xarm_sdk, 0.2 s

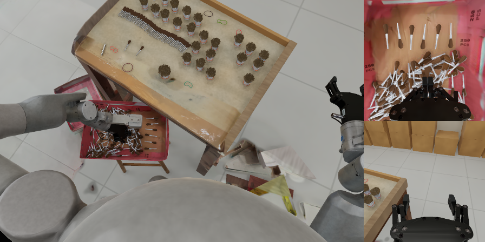R 568 -231 199, 95 15 -27, 16 -99 1, 69. L 263 340 -139, 16 -35 -92, -92 -39 -1, 2. Camera 114 41 791, 29 13 -95, 42 -91 0
right.set_servo_cartesian([567.6, -231.0, 198.8, 178.6, -74.4, 10.6])
right.set_gripper_position(850)
left.set_servo_cartesian([263.1, 340.5, -139.4, -179.4, -22.6, -67.0])
left.set_gripper_position(20)

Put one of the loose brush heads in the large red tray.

left.set_servo_cartesian([262.2, 340.2, -139.7, -179.8, -22.6, -67.3])
left.set_gripper_position(152)
